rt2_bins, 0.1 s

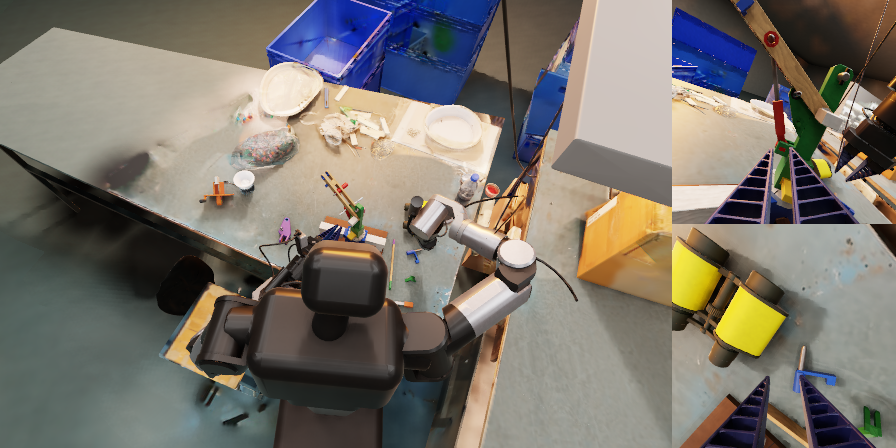R 429 -283 71, 27 -14 -95, -84 -53 -16, 31. L 413 6 148, 80 -56 22, -59 -68 44, 18. Camera -172 -22 1221, 49 3 -87, 8 -100 1

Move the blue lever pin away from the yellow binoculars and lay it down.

0 121 135 130 127 139 119 176 128 128 128 128 128 128 213
